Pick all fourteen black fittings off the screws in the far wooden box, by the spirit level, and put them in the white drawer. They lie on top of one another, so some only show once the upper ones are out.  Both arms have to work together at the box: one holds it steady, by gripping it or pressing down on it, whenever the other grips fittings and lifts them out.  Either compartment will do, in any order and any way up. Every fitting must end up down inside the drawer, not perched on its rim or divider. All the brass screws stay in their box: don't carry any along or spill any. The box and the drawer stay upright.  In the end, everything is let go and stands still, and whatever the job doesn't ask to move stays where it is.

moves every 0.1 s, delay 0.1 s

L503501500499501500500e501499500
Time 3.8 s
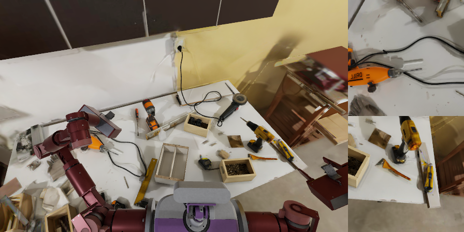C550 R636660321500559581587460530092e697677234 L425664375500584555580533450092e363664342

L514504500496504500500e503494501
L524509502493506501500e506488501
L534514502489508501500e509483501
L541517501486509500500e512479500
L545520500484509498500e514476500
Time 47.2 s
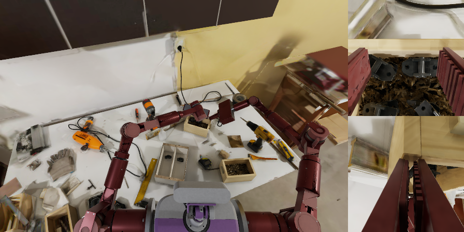C550 R563734440426567508489499401002e659676354 L541731445518587547594500465047e452657360

L508507497501500499462
L510509496501500500484
L508507498
L504507499501500500500
L501507500502500499500
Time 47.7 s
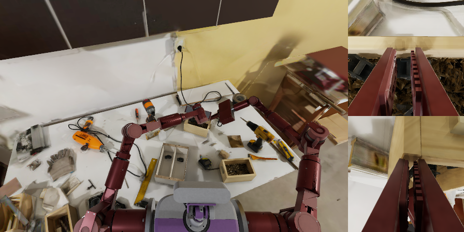C550 R563734440426567508489499401002e659676354 L544734444518586548594500465009e454658360

L500508500
L499508500e495507504
L500507500e496508504
L500507500
L502503499
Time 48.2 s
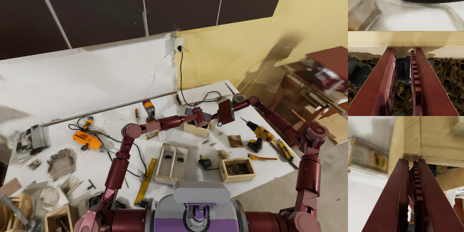C550 R563734440426567508489499401002e659676354 L545738444519585550594500465009e453659361

L505500498
L505501497
L505501497
L506500498
L506500498
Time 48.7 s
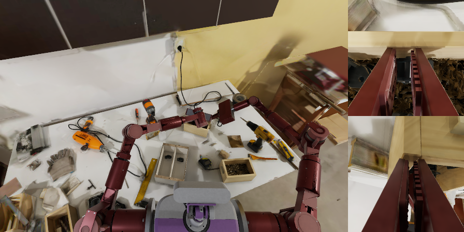C550 R563734440426567508489499401002e659676354 L546738443518584550594500465009e454660361

L504495498e500505502
L502491499e498503502
L501488500501500499540
L501484500502500499540
L501482500501500500523
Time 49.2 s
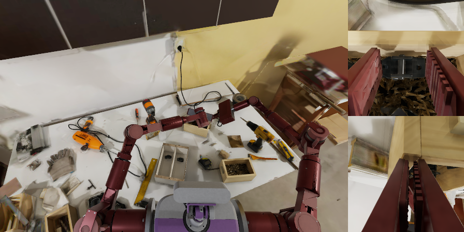C550 R563734440426567508489499401002e660676354 L548734442519584551594500465049e454660360

L501484500500500500505
L500491500
L500497500
hold
hold
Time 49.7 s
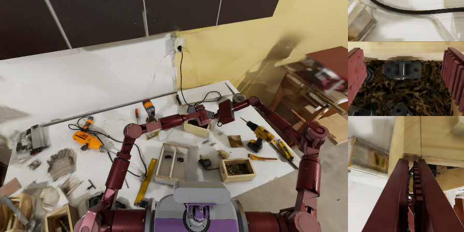C550 R563734440426567508489499401002e660676354 L548730442519584551594500465054e454658360

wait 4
L500506500
L501512499499500501500
L501513499498500501500
L501512499497500501500
L500508500496500501500
L498508500
L497510501
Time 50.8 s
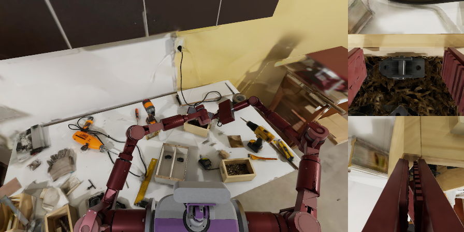C550 R563734440426567508489499401002e660676354 L548735442517586547594500465054e456662360

L498509501
L499509500
L500508500
L500507501e498509503
L500504501500500500460e498507503
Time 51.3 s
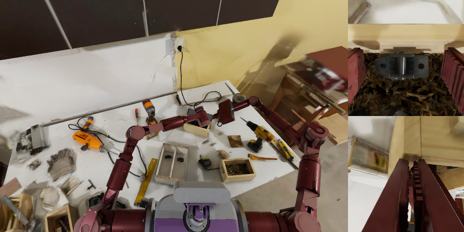C550 R563734440426567508489499401002e660676354 L548740442518587547593500464054e456664361

L500502500500500500460
L500500500500499500462
L500500500500499500462
L500500500500500500462
L499493499
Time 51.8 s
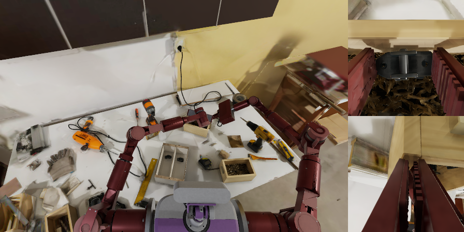C550 R563734440426567508489499401002e660676354 L548741442517587547594500465039e456664361

L500486498
L499467498
L498451497
L498466497
L498490496
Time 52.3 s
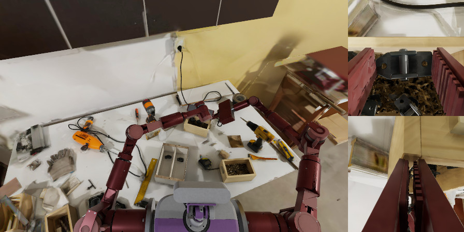C550 R563734440426567508489499401002e660676354 L547724442518586547594500465039e455660360

L497500496
L498500497
L498500497
L498500497
L499500497
